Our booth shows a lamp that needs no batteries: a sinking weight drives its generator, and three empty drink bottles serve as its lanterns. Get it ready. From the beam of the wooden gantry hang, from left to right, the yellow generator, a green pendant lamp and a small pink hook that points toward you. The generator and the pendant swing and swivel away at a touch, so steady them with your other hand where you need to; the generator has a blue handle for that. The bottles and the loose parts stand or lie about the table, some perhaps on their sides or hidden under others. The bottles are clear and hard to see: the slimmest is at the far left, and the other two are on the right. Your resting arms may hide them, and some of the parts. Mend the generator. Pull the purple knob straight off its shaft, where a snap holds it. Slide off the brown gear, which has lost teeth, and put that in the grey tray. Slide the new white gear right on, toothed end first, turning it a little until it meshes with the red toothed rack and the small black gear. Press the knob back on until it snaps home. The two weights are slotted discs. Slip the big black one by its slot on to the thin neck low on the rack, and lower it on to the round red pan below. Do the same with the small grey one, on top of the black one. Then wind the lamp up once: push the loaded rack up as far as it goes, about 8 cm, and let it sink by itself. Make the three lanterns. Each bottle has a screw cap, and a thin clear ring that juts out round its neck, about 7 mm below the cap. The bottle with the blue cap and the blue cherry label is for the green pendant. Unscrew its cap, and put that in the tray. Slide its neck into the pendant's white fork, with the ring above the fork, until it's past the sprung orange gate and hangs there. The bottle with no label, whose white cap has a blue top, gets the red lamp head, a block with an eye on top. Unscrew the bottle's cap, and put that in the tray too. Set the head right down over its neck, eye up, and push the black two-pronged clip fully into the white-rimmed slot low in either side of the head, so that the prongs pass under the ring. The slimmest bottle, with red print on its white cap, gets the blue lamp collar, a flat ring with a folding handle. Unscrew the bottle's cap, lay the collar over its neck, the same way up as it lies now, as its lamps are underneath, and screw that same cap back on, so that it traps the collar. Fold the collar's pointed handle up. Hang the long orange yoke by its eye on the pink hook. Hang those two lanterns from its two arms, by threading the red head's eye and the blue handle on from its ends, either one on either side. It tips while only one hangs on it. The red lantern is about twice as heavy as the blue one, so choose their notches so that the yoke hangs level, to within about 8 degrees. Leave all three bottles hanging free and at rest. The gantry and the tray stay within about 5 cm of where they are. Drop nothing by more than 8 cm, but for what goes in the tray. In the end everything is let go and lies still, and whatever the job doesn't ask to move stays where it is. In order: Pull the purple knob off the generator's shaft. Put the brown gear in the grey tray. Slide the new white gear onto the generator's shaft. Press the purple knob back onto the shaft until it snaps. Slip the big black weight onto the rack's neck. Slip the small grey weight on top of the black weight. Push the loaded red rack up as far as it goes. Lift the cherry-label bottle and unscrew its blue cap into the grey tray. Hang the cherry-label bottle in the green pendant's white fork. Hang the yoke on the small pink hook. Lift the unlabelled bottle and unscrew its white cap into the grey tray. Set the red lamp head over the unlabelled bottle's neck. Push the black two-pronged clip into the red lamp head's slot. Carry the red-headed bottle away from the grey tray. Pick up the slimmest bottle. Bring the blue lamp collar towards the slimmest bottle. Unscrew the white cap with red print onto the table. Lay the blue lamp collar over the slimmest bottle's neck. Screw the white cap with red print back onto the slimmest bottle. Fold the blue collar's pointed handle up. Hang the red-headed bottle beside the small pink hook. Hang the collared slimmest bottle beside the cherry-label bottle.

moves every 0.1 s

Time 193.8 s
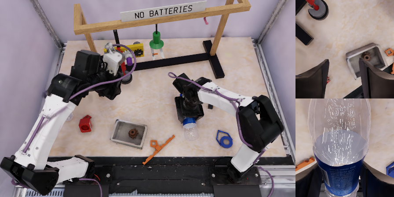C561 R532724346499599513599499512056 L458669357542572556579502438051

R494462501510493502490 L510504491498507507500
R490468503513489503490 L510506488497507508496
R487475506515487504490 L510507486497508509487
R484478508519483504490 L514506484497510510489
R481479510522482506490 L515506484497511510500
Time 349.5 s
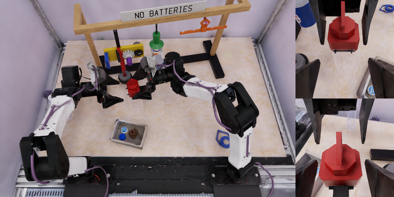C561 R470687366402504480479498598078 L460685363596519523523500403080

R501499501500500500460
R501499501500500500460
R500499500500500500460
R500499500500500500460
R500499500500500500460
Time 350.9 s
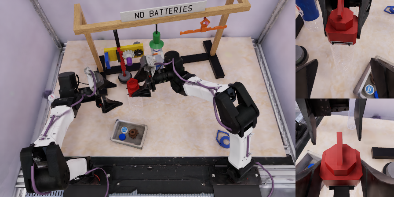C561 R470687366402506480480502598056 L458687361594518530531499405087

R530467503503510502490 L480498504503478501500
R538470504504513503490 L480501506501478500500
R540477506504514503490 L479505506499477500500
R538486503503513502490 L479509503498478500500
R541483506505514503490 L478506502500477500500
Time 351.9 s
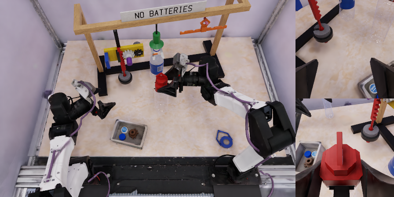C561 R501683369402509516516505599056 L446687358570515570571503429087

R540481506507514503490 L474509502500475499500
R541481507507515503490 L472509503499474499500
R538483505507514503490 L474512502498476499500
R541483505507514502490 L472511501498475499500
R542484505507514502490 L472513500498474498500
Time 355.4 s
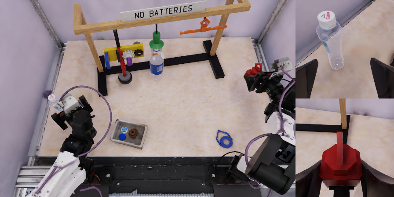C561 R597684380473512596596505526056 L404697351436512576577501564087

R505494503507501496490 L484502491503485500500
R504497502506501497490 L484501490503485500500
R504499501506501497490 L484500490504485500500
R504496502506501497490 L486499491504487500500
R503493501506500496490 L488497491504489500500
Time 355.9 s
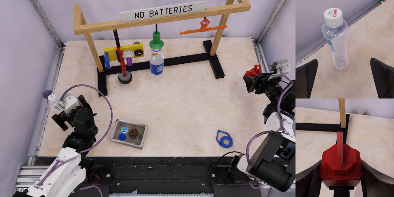C561 R597687380474511596596504526056 L401699351429513569570502571087

R503490502506500496490 L490496491504491500500
R503490501506500497490 L491496492504492500500
R503490501506500497490 L491496492503492500500
R503490501506500497490 L491496492503493500500
R502492501505500497490 L492497493503493500500
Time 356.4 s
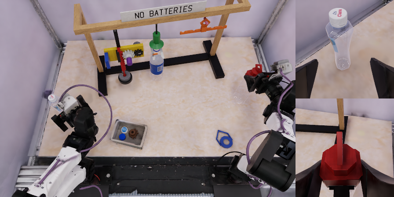C561 R598686380475509596597502525056 L400698350426512566567501574087

R500493501504500498490 L494498495502495500500
R500496500 L497499497
R499498500 L499501498
hold
hold
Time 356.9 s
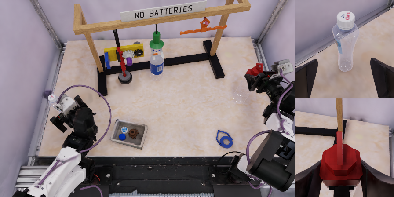C561 R598684381475506597597499525056 L399697349423510563564499577087

L501502501
L501502501
L501502501
L501502501
L501502501
L501502501
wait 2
R500504500
R500507500
R500506500
R500507500
R501506501
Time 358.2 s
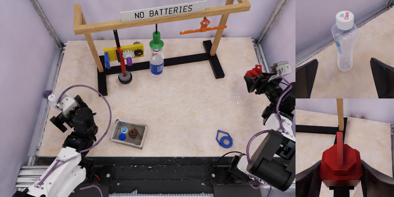C561 R598686380475507597597501525056 L399698349424511564564499577087

R501505502
R501506502
R501508502
R500508501
R500510501
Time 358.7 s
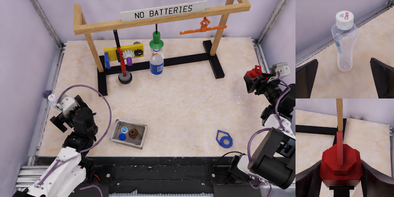C561 R598687380475505597597499525056 L399698349424511564564499577087

R500513500
R500513500
R500513500497500502490
R500513500496500502490
R500513500496500502490
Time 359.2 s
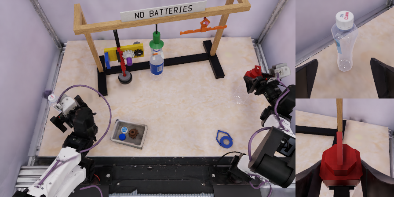C561 R598687380474503597597497526056 L399698349424511564564499577087

R500513500496500502490
R501513500496500502490
R501513500496500503490
R500500500500500500490
hold
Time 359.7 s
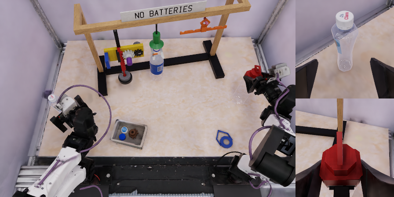C561 R598687381474503596596496526056 L399698349424511564564499577087

hold
hold
R500500500500500500523
R500501500500500500523
R500501499500500500522
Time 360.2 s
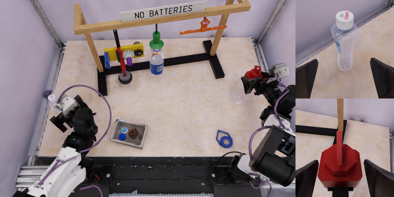C561 R598688381474504596596497527076 L399698349424511564564499577087

hold
R501496501
R501495501
R501495501
R501495501
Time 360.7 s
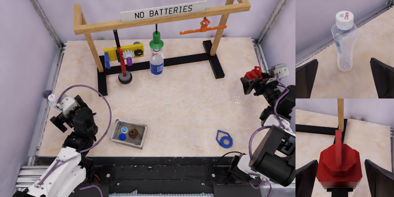C561 R598689380474504596596497527077 L399698349424511564564499577087

R501495501
R501495501
R501496501
R501496501
R501497501
R500498500
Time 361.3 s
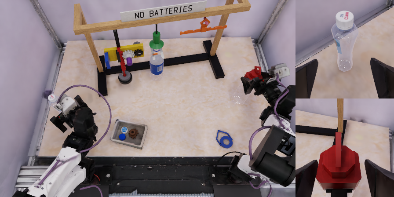C561 R598688381474503596596496527077 L399698349424511564564499577087

hold
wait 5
R504497486500500500505 L497509504500495501500
R507495472499500500505 L494518509501491502500
R509494458 L492524513502488502500
R503497451497498501500 L489522514506486501500
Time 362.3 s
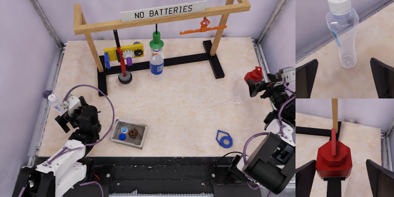C561 R602684375477501597597494523082 L398706351421513560561508579087

R496506464495496502500 L491503511512489499500
R488518465488495502500 L491494511516491498500
R483527463482494501500 L491494510515492498500
R484528464481495500500 L491499508512493499500
R483526461479495498500 L490504507508495500500
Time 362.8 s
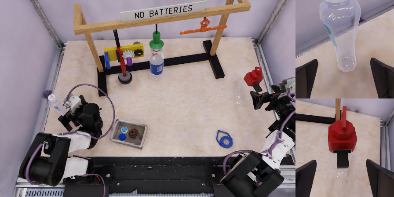C561 R602684360478511597597491523082 L395713354415511552553506585087

R479529460476495497500 L489504507509496500500
R480529466479495500500 L491500507509497499500
R476532463476495499500 L491501509508499499500
R476534460474496498500 L491501512509501499500
R476533458471497496500 L488503513507501499500
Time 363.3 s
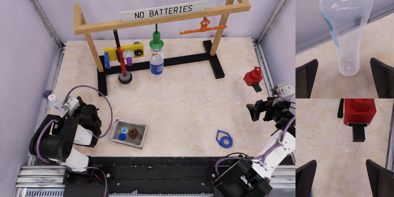C561 R598690350476532592596492528082 L391717355413510548549504587087

R475532457470497494500 L487502514506502500500
R474532458469497494500 L488494516508502500500
R473531460469496493500 L488489518508503500500
R474530463469497493500 L493488516507503500500
R478528464469498492500 L497487515507503500500
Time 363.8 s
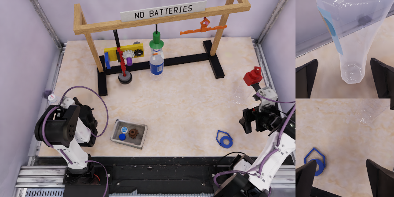C561 R590699338478561576594492534082 L386721356413510547548505588087

R481527467469500492500 L501488514507503500500
R484525468468502492500 L501488513506502500500
R485524471469504492500 L500489512506501500500
R487524473469505491500 L500489511505501501500
R489523477469506491500 L500490509505501501500
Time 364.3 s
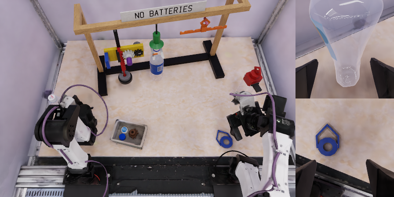C561 R580708329483586547589494544082 L386719359414509549550501587087

R490522480469507490500 L500494505503501501500
R496514485477508492500 L499498502
R497512488480507492500
R497509490483506492500
R494508492484504492500
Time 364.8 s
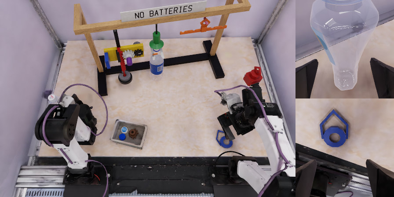C561 R578714326491597524590497543082 L386718360414507550550500587087

R495505492487503494500
R497504492488504495500
R498502492490503495500
R495503493488501496500
R495505492487501496500
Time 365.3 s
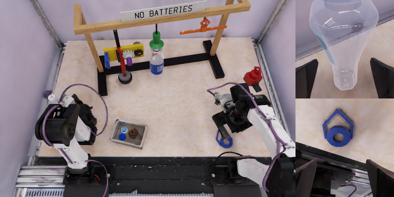C561 R575717326496599511590498543082 L386718360414507550550500587087

R495505491487501495500
R496503491489501496500
R498500492492501497500
R500498493494501497500
R501496493496501498500
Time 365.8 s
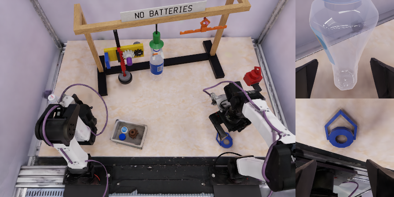C561 R573720327499600503591500542082 L386718360414507550550500587087

R501497492496500498500
R501497492496500498500
R501497492496500498500
R500497492496500498500
R500498494497500499500
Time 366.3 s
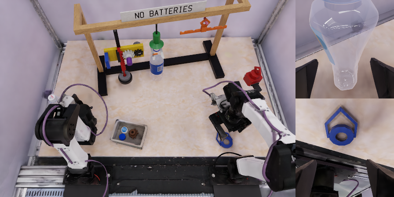C561 R573719326500600502591499542082 L386718360414507550550500587087

R501499495
R501500498
hold
hold
hold
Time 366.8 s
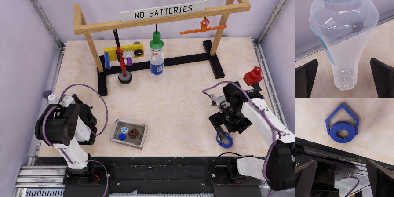C561 R573719324501600499591499542082 L386718360414507550550500587087

hold
hold
R499515503 L500500499500500499460
R499527504 L500500499500500499460
R499532503 L500500499500500500460
R500535501 L500498500501499500460
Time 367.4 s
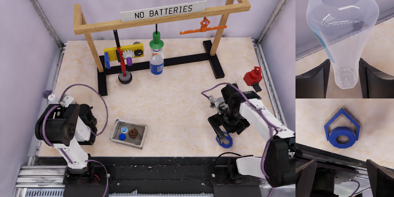C561 R573724325501600498591500542082 L386719360414508550550502587040

R499531502 L500497500502499500460
R499528503 L500497500502499500467
R499525502 L501497501502500500466
R500518501 L501497501502500500466
R500516500 L501497501
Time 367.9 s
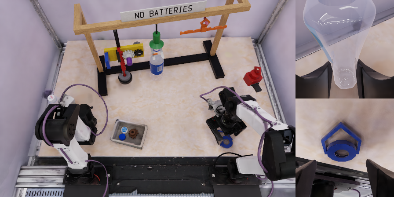C561 R573731326501600499591500542082 L386719360414508550550502587035

R500515498 L500497501
R500517496 L500497501
R501518495 L499497501
R501517495 L500498501
R501516496 L500498500
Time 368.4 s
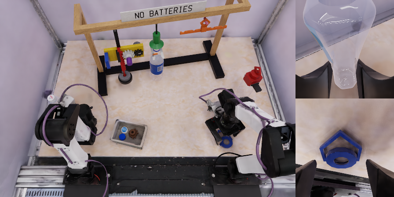C561 R573735326501600500591499542082 L386719360414507550550501587035

R500512496
R500510495
R501508495
R501507494
R501507493
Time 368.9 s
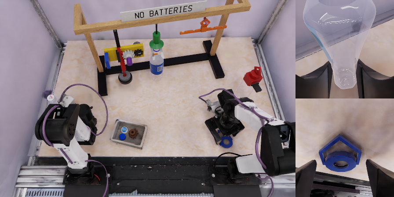C561 R573736327501600501591499542082 L386718360414507550550500587035

R501507492
R501506493
R500503497
hold
hold
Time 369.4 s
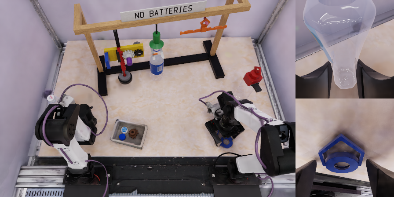C561 R573737325501600499591499542082 L386718360413507549550500587035

hold
hold
hold
R500500499500500500460
R500500499500500500460
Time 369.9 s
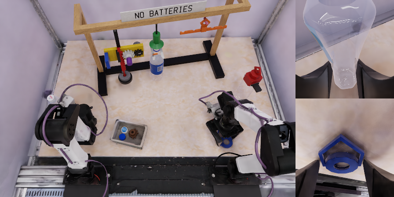C561 R573737325501600500591499542072 L386718360413507549550500587035

R500500499500500500460
R500500499500500500460
R500500499500500500460
R500500499500500500460
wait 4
R498480500500501500490
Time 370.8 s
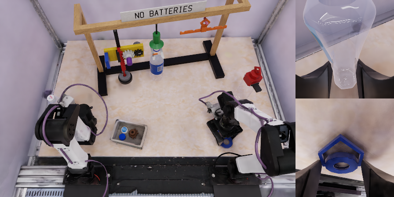C561 R573737325501600500591499542064 L386718360413507549550500587035

R496460500500503500490
R486457505500511500490
R476459511501518501490
R469477509499525501490
R467488506497529500490
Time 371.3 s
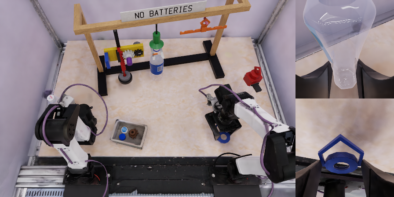C561 R568727328500600502595499532064 L386718360413507549550500587035

R465494508497532500490
R464494513499533501490
R463494516501533501490
R463494518502533501490
R461495519503533501490
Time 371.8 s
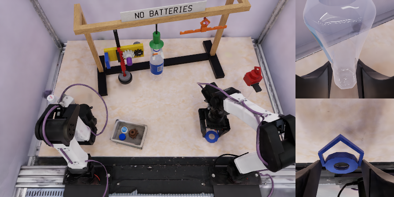C561 R555727329502600497600498496064 L386718360413507549550500587035

R460495520503533501490
R460495521503534501490
R460495522503533501490
R460495522503533501490
R460495522503533501490
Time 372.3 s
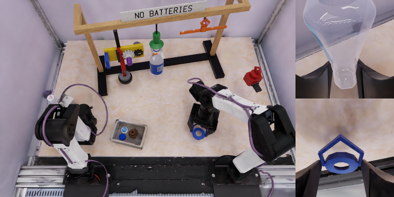C561 R544728332502600497594497465064 L386718360413507549550500587035

R459495522503533501490
R460495522503533501490
R460495521503533501490
R460496521503533501490
R460495520503533501490
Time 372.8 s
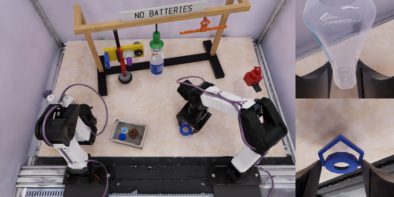C561 R531728337502600497576497435064 L386718360413507549550500587035

R460496521503533501490
R461497520503532501490
R465498519503529501490
R470499517503525501490
R479503515503518501490
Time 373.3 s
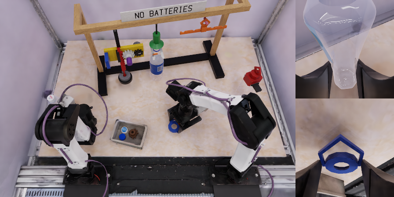C561 R518730341501600497549497413064 L386718360413507549550500587035

R485505513503512501490
R489506512503507501490
R491507509502504501490
R493508507502503500490
R494509505
